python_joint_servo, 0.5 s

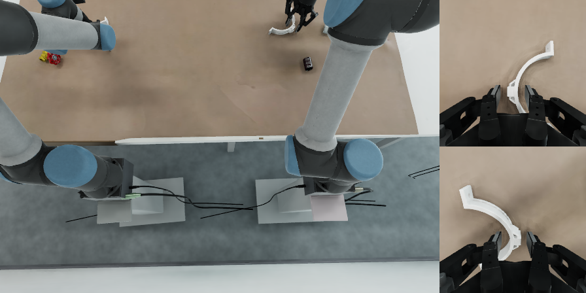R joints -189 -57 92 -111 -81 32, 608 -324 29, -22 19 -96, -66 -75 0, 38. L joints -187 -66 120 -160 -85 -15, 580 499 28, 28 5 -96, 16 -99 0, 38. Camera -158 -6 926, 27 0 -96, -2 -100 0
right.servo_j([-3.293, -0.989, 1.608, -1.938, -1.409, 0.559])
right.gripper.move(0.038)
left.servo_j([-3.258, -1.158, 2.097, -2.791, -1.490, -0.262])
left.gripper.move(0.038)

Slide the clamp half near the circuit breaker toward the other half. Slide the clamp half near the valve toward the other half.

right.servo_j([-3.294, -0.988, 1.612, -1.941, -1.409, 0.558])
right.gripper.move(0.034)
left.servo_j([-3.257, -1.156, 2.094, -2.794, -1.491, -0.263])
left.gripper.move(0.034)
